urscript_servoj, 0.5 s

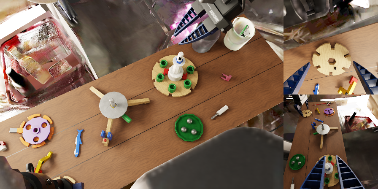R joints -82 -89 73 -77 29 -79 4, 404 -231 359, 3 76 -65, 100 -4 1, 23. L joints -93 89 -97 -144 -96 -64 29, 220 220 177, 0 -2 -100, 26 97 -2, 101. Camera 131 19 878, 32 -16 -93, -45 -89 0
servoj([-1.4279, -1.5474, 1.2699, -1.3359, 0.5130, -1.3792, 0.0710]) # right
rq_move(197) # right
servoj([-1.6317, 1.5523, -1.6895, -2.5196, -1.6741, -1.1236, 0.5000]) # left
rq_move(4) # left

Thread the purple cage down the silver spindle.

rq_move(196) # right
servoj([-1.7703, 1.4909, -1.5969, -2.2120, -1.3959, -1.2651, 0.1845]) # left
rq_move(2) # left
